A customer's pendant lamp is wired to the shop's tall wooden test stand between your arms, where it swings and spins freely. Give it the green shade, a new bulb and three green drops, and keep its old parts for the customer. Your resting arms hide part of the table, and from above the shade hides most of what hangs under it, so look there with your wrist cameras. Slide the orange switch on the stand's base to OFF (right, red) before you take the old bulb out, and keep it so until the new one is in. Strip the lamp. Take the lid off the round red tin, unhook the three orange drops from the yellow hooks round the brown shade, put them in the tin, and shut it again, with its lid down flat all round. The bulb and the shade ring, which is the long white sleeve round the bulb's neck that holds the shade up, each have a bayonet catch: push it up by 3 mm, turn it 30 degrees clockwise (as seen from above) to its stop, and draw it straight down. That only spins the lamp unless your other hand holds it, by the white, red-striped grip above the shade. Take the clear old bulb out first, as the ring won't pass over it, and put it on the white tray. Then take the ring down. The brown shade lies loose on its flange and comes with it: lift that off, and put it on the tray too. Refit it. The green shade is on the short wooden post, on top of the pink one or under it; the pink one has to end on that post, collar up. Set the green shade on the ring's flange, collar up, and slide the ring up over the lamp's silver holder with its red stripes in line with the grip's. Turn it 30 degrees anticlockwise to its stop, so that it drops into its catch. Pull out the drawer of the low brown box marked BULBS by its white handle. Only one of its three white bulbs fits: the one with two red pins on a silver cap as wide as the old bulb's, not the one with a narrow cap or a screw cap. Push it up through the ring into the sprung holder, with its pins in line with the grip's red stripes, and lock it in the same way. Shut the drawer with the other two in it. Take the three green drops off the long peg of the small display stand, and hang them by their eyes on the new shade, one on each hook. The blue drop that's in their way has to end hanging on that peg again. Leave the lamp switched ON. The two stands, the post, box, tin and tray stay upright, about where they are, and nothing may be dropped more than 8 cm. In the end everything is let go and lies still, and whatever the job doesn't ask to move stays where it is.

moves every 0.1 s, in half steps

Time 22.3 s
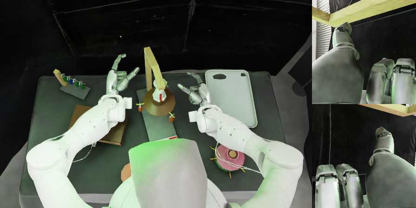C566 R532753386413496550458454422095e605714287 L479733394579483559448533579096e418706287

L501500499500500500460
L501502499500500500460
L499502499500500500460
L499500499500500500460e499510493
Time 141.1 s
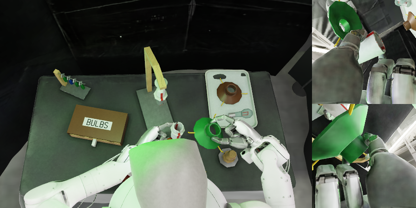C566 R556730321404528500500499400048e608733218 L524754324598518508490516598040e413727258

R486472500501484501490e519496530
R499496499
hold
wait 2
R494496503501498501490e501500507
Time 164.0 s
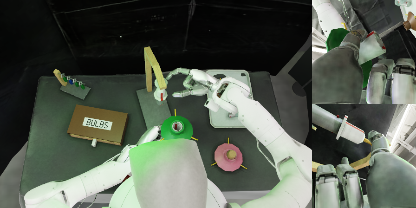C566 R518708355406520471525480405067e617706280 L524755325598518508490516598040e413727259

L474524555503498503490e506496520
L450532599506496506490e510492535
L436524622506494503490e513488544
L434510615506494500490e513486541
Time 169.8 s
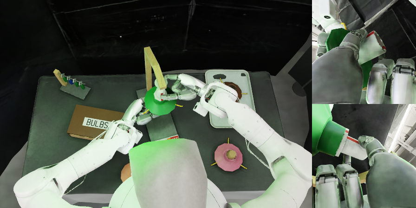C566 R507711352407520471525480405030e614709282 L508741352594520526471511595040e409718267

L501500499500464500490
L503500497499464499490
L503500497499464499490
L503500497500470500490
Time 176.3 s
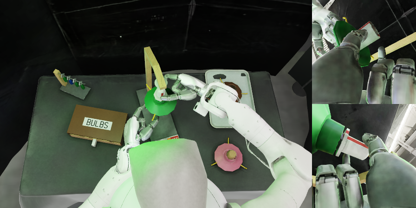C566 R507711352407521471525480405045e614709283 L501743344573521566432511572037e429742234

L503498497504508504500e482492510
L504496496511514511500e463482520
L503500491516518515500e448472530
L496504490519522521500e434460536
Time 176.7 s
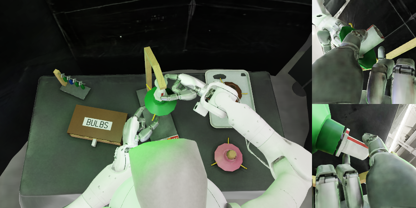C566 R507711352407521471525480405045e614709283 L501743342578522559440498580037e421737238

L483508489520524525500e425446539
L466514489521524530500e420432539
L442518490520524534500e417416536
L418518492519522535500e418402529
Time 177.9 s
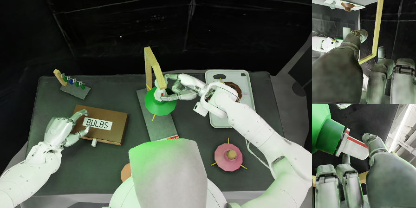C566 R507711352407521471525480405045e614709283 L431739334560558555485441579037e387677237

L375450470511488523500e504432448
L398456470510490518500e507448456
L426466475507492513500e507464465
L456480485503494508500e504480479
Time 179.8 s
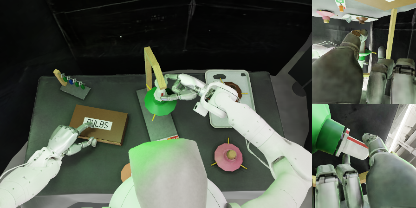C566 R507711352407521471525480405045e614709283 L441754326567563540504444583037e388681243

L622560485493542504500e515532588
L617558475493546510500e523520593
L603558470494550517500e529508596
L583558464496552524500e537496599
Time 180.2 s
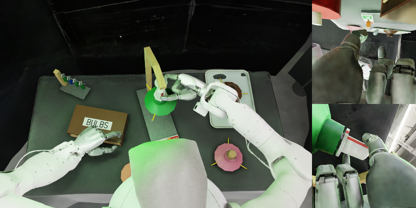C566 R507711352407521471525480405045e614709283 L463767320569571512538450578037e393685262

L556554463499552530500e543480596
L525550469502552535500e549466590
L493544476503550540500e553454583
L463534489505546544500e556444572
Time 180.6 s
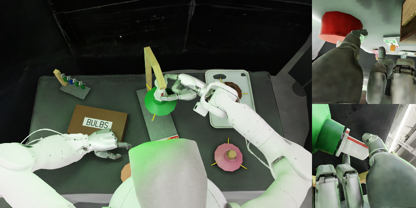C566 R507711352407521471525480405045e614709283 L466778313547588490576466556037e403677281

L441524503509542545500e556438560
L422512516510536547500e557436551
L411498525509532545500e554436539
L408486533509528542500e550440527
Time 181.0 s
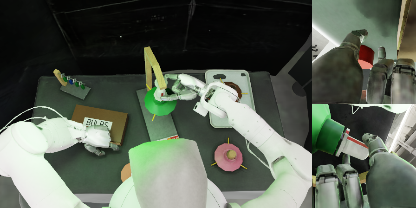C566 R507711352407521471525480405045e614709283 L448780316511599488594493532037e414665291

L415478535509522537500e543448520
L428474530509516531500e535456512
L445478524506512523500e527468507
L470486516504506513500e516482504
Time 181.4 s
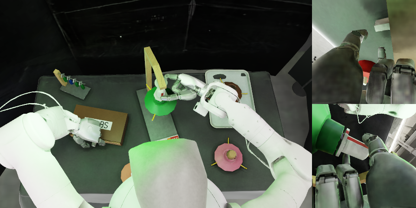C566 R507711352407521471525480405045e614709283 L434775322490599493597511522037e421657293

L489494506e506492500
hold
hold
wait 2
L499522501e492522503
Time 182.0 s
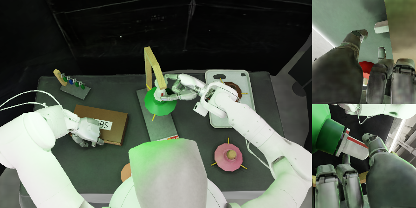C566 R507711352407521471525480405045e614709283 L434775323489599494597512521037e421657293

L496564504e480562506
L493572501e479572504
L494536497e490536501
L499508499
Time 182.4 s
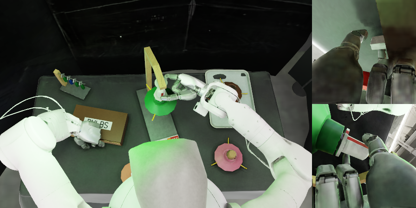C566 R507711352407521471525480405045e614709283 L433785323489599493597512521037e418666294

hold
hold
hold
L500500500499502499469
L500500500499502499469
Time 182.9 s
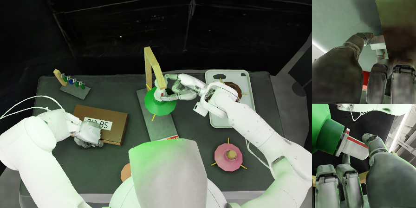C566 R507711352407521471525480405045e614709283 L433785323489599493597512521014e418666294

L501500501500500500492
hold
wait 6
L493500479e489492492
L485500441e469482472
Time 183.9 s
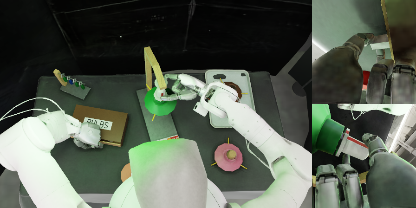C566 R507711352407521471525480405045e614709283 L432785319490599493597512520013e417665293

L485500435e464482468
L491500469e480492483
L497500494
hold
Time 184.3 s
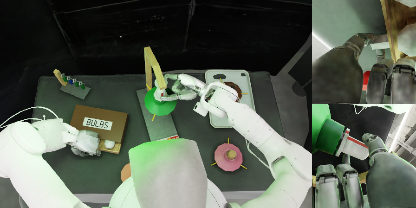C566 R507711352407521471525480405045e614709283 L431785313490599493597512521013e413663289

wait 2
L491502480e491494492
L484502442e477486475
L484500434e474484472
L491500466e489492486
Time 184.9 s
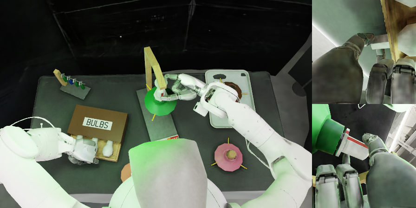C566 R507711352407521471525480405045e614709283 L429785304490599493597511521013e410661285

L496500493
hold
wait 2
L493502479e500494497
L485502441e499486493
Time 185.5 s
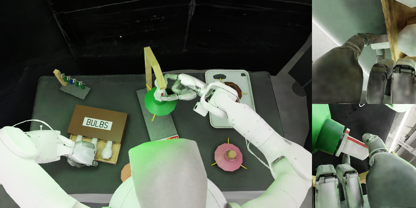C566 R507711352407521471525480405045e614709283 L428785299490599493597511521013e409660285

L487500434e497484492
L493500468e499492496
L497500494
hold
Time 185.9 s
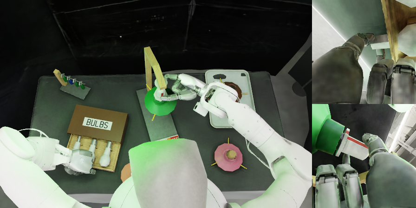C566 R507711352407521471525480405045e614709283 L427785293490599493597512521013e409658284

hold
hold
L500500500500500500540
L500500500500500500540
L501500499500500500528
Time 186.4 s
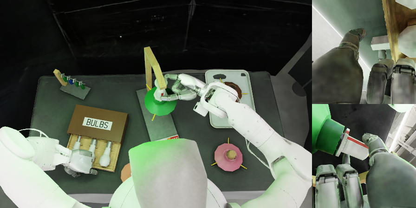C566 R507711352407521471525480405045e614709283 L426785293489599493597512521047e409658284

L503500500500500500507
hold
hold
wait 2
L500480500
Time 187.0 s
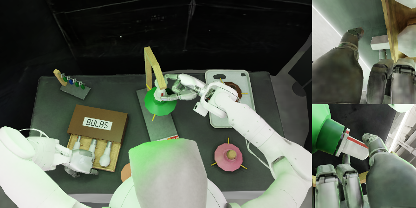C566 R507711352407521471525480405045e614709283 L427784293489599493597512521051e409657283

L500460500
L499444501e487452462
L499432501e484446451
L500460503
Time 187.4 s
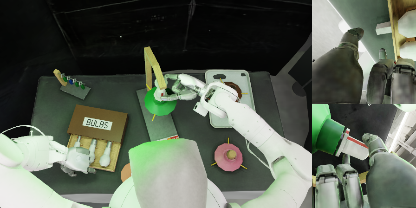C566 R507711352407521471525480405045e614709283 L427773293489599493597512521051e408649277

L500490503
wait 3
L500500500e499500499
L503500503500494500500e500500500
L510498507499486499500e501500501
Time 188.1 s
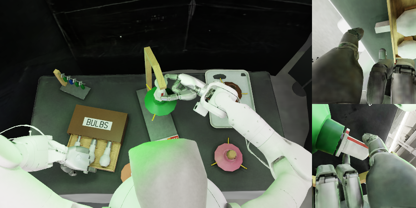C566 R507711352407521471525480405045e614709283 L427773294490599493596512524051e408648277

L513498510499482499500e503498503
L514498511499478499500e503498503
L517498514496470499500e504498504
L518498515494466497500e504498504
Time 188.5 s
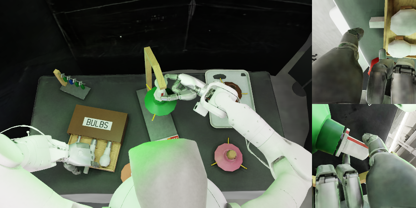C566 R507711352407521471525480405045e614709283 L431772296493599488590511543051e408647277

L520498514494464497500e506496506
L518496515493460499500e507496504
L516496515492458500500e507494504
L514498514489454500500e507496504
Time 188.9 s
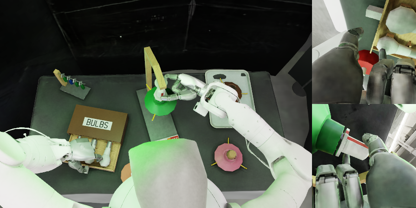C566 R507711352407521471525480405045e614709283 L435772299499598481572514568051e410647278

L513500513487452499500e507496507
L511500511487452499500e509496506
L510500510484452499500e509496506
L510498507484454499500e509496506
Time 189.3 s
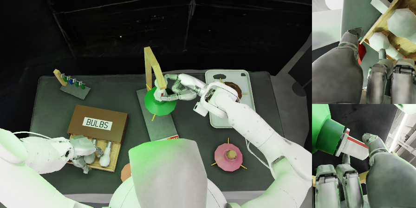C566 R507711352407521471525480405045e614709283 L437771302509596472543522588051e411646279

L509500503484454499500e509494506
L507500501482454499500e509496506
L507500499482456499500e507496504
L507500499483458497500e507496504
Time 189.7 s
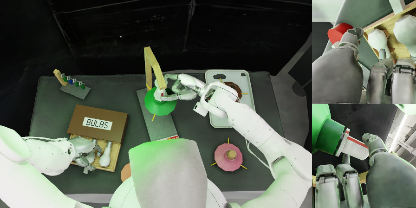C566 R507711352407521471525480405045e614709283 L439771302521591465511534593051e413645280

L506500497483462497500e507496504
L506500494483466497500e507496504
L506500494484468499500e507498504
L506500494487470499500e506498503
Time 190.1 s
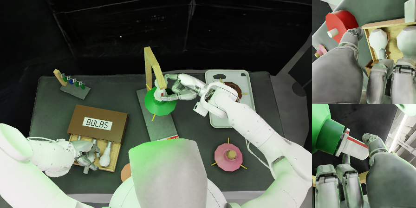C566 R507711352407521471525480405045e614709283 L440771301533586461488545589051e414644281

L504500496490476499500e503498503
L503500494490482499500e503498503
L503500497493486499500e503500503
L501500499496492499500e501500501
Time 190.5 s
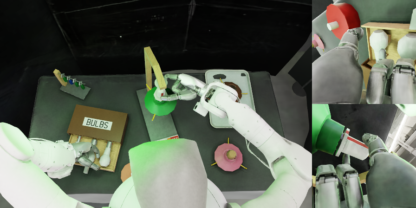C566 R507711352407521471525480405045e614709283 L441771300539583461477550584051e415644282

Le501500501
hold
hold
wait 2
L500502506500498503500e504498504
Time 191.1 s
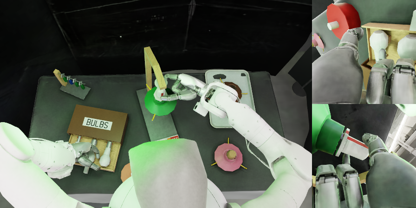C566 R507711352407521471525480405045e614709283 L441771300539583460477551583051e416644282

L497504520500490511500e518496513
L495506534497482520500e534492522
L499508538493476527500e550490532
L502508535490472533500e562490536
